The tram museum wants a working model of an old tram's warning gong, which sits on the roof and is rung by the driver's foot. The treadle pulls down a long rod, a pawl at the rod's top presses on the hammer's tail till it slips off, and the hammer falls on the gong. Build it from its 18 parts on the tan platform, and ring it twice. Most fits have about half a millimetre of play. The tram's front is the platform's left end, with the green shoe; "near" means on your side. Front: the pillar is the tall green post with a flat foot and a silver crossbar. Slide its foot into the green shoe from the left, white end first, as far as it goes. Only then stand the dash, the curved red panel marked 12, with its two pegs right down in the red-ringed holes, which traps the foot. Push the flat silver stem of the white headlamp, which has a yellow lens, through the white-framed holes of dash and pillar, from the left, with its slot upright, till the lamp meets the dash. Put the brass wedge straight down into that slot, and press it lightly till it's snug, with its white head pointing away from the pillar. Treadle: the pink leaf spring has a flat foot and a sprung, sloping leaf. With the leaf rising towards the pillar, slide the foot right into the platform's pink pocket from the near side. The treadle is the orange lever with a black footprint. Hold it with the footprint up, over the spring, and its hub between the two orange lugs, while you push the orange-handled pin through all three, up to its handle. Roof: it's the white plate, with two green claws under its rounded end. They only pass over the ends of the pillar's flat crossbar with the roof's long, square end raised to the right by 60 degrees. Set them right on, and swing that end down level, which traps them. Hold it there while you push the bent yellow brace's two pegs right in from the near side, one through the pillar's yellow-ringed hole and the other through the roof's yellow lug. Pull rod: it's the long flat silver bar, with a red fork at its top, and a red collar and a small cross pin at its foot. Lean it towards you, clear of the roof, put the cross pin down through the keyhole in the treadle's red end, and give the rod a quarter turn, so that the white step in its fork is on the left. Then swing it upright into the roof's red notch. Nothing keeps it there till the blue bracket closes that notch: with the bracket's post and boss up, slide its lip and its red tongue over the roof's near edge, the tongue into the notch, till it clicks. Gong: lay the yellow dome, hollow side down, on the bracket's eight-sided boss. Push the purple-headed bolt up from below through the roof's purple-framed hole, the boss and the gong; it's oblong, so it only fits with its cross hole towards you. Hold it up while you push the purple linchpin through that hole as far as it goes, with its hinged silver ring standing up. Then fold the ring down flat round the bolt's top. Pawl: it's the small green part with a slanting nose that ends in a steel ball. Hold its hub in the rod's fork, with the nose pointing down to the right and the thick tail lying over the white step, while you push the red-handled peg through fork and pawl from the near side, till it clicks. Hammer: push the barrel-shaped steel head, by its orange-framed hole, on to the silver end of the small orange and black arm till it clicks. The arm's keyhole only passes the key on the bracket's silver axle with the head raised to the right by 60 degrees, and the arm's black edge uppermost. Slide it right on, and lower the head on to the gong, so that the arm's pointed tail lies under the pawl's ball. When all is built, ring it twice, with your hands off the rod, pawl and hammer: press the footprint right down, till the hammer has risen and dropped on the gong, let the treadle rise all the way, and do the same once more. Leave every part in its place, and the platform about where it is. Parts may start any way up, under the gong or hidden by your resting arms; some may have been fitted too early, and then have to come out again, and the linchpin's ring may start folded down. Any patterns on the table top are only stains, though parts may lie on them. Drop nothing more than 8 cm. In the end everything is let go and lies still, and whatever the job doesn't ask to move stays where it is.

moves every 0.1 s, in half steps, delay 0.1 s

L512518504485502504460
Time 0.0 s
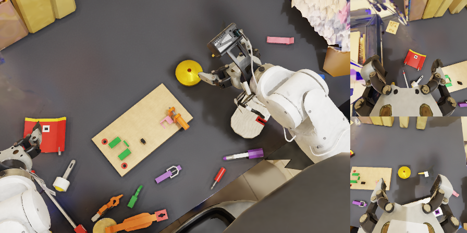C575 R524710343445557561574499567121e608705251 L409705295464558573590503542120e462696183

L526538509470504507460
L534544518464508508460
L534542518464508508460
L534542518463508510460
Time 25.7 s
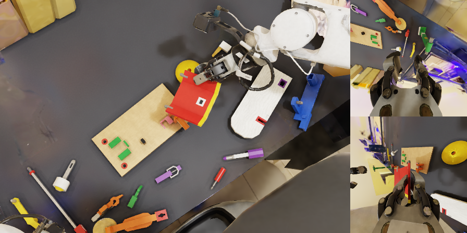C575 R513709326425564483547570554006e629647305 L443692233501600505445505416034e434587164

R515498506510502493495 L467504460495502504500
R520498507513502490495 L474518468496502502500
R532502514519504482495 L470536463496506502500e508488509
R526498509518504486495 L478536463e510486513
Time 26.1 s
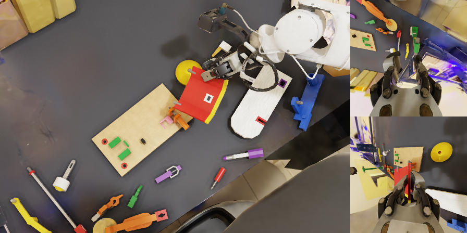C575 R518709329432573492555558560006e631644303 L436696226500600502442502418034e437584163

R524500508518502486495 L482546474
R527502510518502483495 L488562486498500503500
R527498510516504485495 L494566488
R532500514522504481495 L499538494
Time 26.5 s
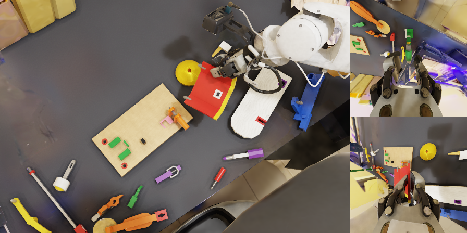C575 R523709331440580504562544565006e634643302 L433707222498600501442499418034e435585166

R540500517527504478495 L500512500
R524498508517502488495 L498500503e504492511
R521500506514502488495 L498498503e506490509
R527504510518504483495 L496498499
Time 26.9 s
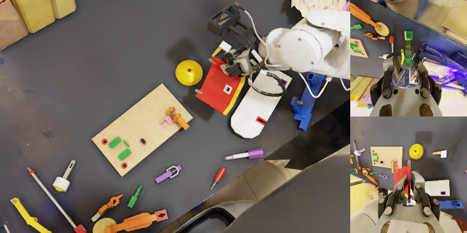C575 R530709334451585518568525569006e635641301 L434708221498600501442500419034e433586168

R526500509516502485495
R515500504509500492495
R512500504508502493495
R514502505509502492495
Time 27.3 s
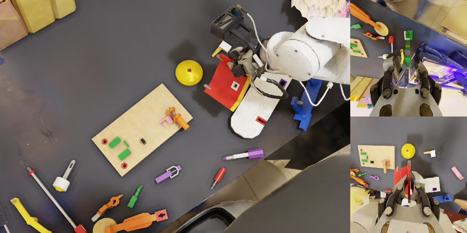C575 R533709336458587527571513569006e636641301 L434708221498600500442499418034e434586168

R515502504509500492495
R515502504508502493495
R514502505508502493495
R514502505509502492495
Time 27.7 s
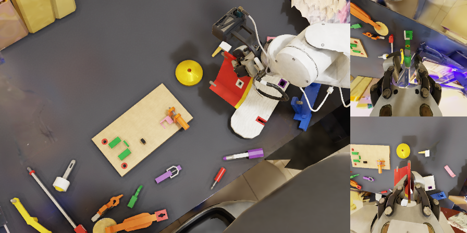C575 R536709338462587533572505569006e636641300 L433708221498600501442499418034e434586168

R510502503505502494495
hold
hold
hold
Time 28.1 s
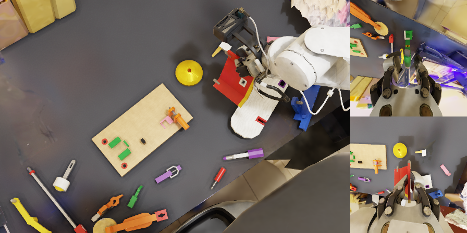C575 R537709338465587535573502569006e636641301 L433708221498600501442499418034e434586169

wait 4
L500506500498500499494
L499512502498500499494
L502512501
L502512501
L502514501
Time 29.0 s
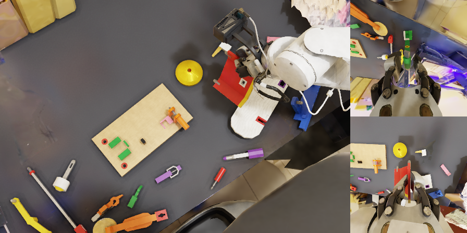C575 R537709338465587535573502569006e636641301 L433710221498600500442499418029e433587170

L502514501
L502514501
L502514501501500498500
L502512501
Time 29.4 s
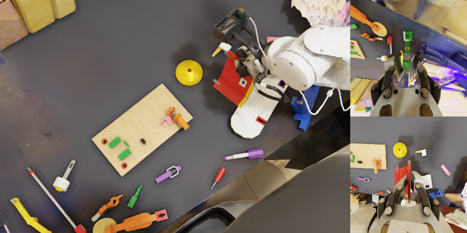C575 R537709338465587535573502569006e636641301 L433713222498600500442499418029e432588171

L502514501
L502516501
L503514500
L502512501
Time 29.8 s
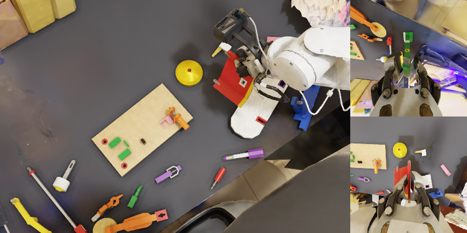C575 R537709338465587535573502569006e636641301 L433716221499600500443499418029e430590172

L502514501
L502512501
L502514501
L502514501
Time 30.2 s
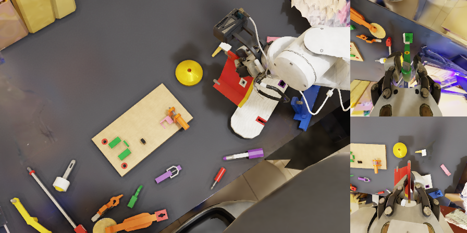C575 R537709338465587535573502569006e636641301 L433718222499600500443499418029e429592173

L502514501
L502508501
hold
hold
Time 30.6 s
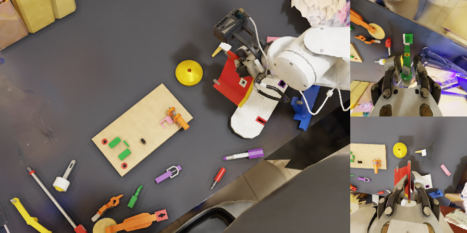C575 R537709338465587535573502569006e636641301 L433720221499600500443499418029e428593174

hold
L502500501501500498471
L502500501501498498471
L500500500500498500483
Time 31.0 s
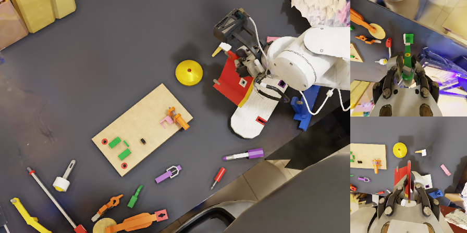C575 R537709338465587535573502569006e636641301 L433720222499600501443500418017e428593174

L500500500500500500483
L502500501500500500483
L503476500
L503454500
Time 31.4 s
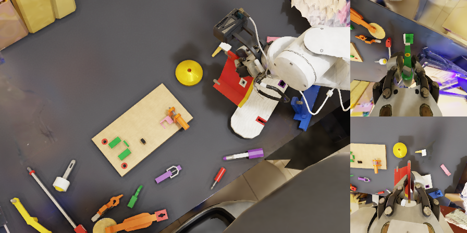C575 R537709338465587535573502569006e636641301 L433718222500600500443500418017e429592173

L499444502
L497442500
L497464500
L497488500
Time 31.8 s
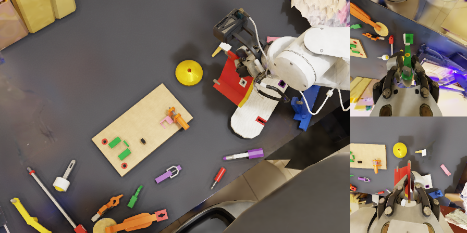C575 R537709338465587535573502569006e636641301 L433709222499600501443500418017e433587169

hold
hold
R495502496505492496495 L511502526498504503490
R492502491512482494495 L521504556495508506490
R488504486513478492495 L525506574497512508490
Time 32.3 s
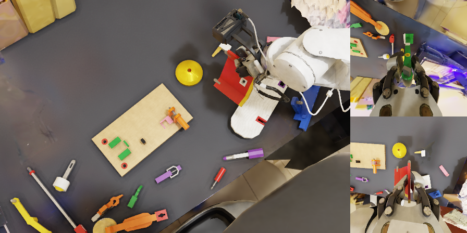C575 R537710338465586537569497573006e635641301 L435709227497600499441497419017e433587174

R493504490506488495495 L517506548499510504490
R493502490508488496495 L516506545499508504490e513490567
R493502490512482494495 L521504558498508506490e522488584
R489504484512478491495 L523504572497512508490
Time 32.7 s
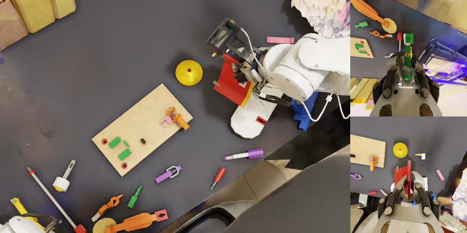C575 R536710336465585540560488579006e634641302 L439710238493600498437494423017e434587187

R493502490506486495495 L515504546496508505490
R492502491508486496495 L515504546500508503490
R492502491512482494495 L521506558500508503490
R491504486513480492495 L526506572499510502490e535502576
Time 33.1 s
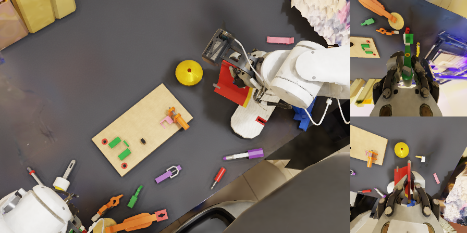C575 R534711335464583542550479584006e634641302 L443711248490599497433492427017e437587200

R493502490508488496495 L517504548499506502490e534496555
R493504490506486495495 L514502548502506501490
R491502488510482493495 L520504560501508498490
R491504486513480492495 L526506572501508498490
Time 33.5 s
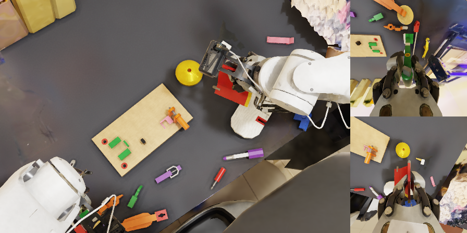C575 R533711333463582544539471587006e633641303 L447711259491600497429492430017e442588210

R493502490508486496495 L516504549
R493504490506488495495 L517504548502504497490
R492502491510482493495 L521506558502506494490
R489504484513478492495 L526506572502508494490e528520549
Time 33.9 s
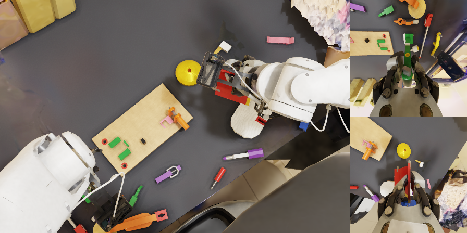C575 R531712332461580546527463589006e632641303 L451712270493600499426494433017e446591218

R494502491509488494495 L517504548e523512532
R494504488506488495495 L517502548502502497490
R491504488510482493495 L523504560500502493490
R491504486513480492495 L528506573502506491490
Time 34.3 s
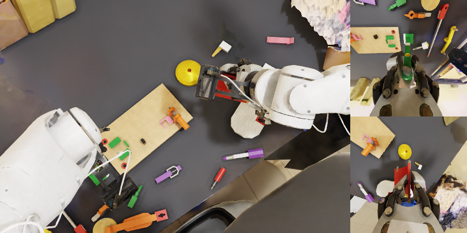C575 R530712331460578547518456588006e631641304 L454713279496600499424496435017e449594224

R493502490508486496495 L516504549504504495490
R491504488510482493495 L506502519
R488504486518474489495 L502500504
R486508479520470487495
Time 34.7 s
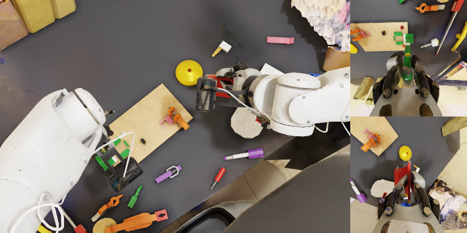C575 R528713329457575550501445584006e630642305 L457714287499600500423499436017e451598228

R486508479518468489495
R486506479520468487495
R487506480520470487495
R484506481520470487495
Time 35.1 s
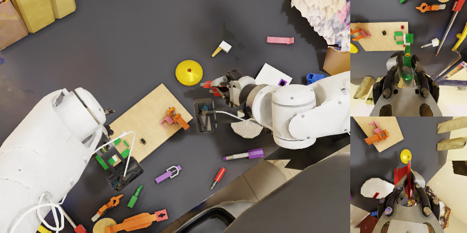C575 R525714326453572551478434572006e628642306 L457714287499600501423499436017e451598228

R486508482520470487495
R484506481518468489495
R486506479518468489495
R486506482520470487495
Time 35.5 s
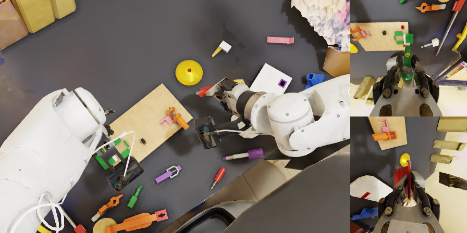C575 R522715323447569550457428554006e627642307 L457714287499600501423500436017e451598228

R486506479520470487495
R484506481520470487495
R486506482520470487495
R486506482520470487495
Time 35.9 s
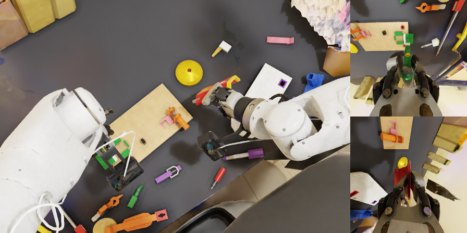C575 R520716320444567549442426535006e625642308 L457714287499600501423499436017e451598228

R488506483520470487495
R488506483520468487495
R486506485521470488495
R486506485521470488495
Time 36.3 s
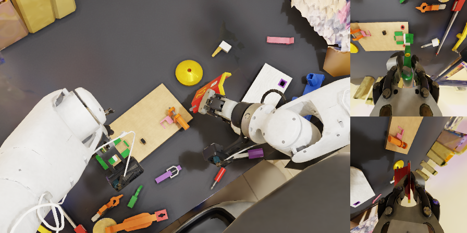C575 R516717317438564545430429506006e623641309 L457714287499600501423499436017e451598228

R486508482520470487495
R488508486520470487495
R486506485520470487495
R488506486520470487495
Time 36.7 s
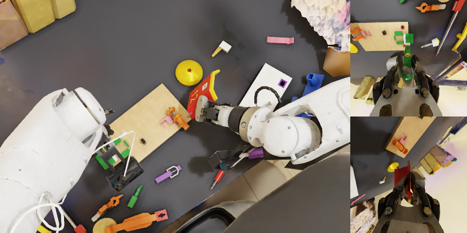C575 R514718313435564540425437479006e620640310 L457714287499600501423499436017e451598228

R486506485521470488495
R488506486521470488495
R488506483520470487495
R488504486520470487495
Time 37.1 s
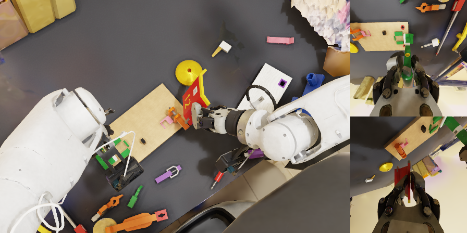C575 R511719310432564535428448454006e617637312 L457714287499600501423499436017e451598228

R485504486521470488495
R487506488522470487495
R486506485522470487495
R488504486521470488495
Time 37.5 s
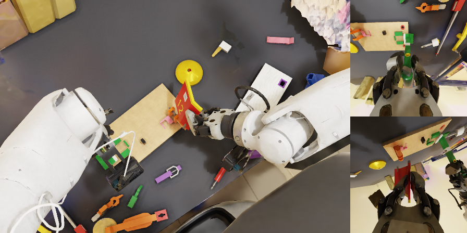C575 R507720307430565530437463432006e611633314 L457714287499600501423499436017e451598228

R488506486521470488495
R487506488522470487495
R487506488521470486495
R492502494513482492495
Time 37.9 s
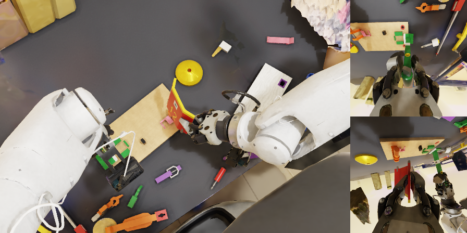C575 R505721304430567525449477417006e604628315 L457714287499600501423499436017e451598228

R494502495512484494495
R493504490513482492495
R492502491513482492495
R492502491513482492495
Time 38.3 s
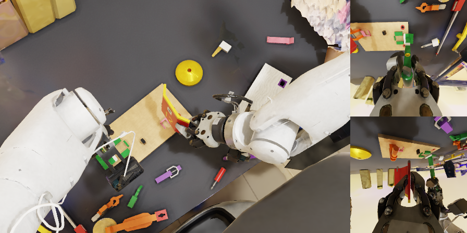C575 R503721302431569521461489408006e597623316 L457714287499600501423499436017e451598228

R490504493514480491495
R492504491514480491495
R495502496508488496495
hold
